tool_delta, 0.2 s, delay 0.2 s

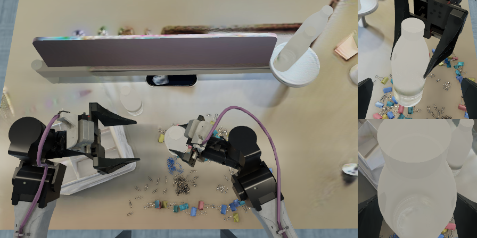R 1 673 113, -90 25 35, 36 -1 93, 65. L -102 581 95, 99 3 13, 13 -9 -99, 87. Camera 1002, 1 97 24, 100 -1 0

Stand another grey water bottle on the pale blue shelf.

R490553445474501509474 L485494475519495495501
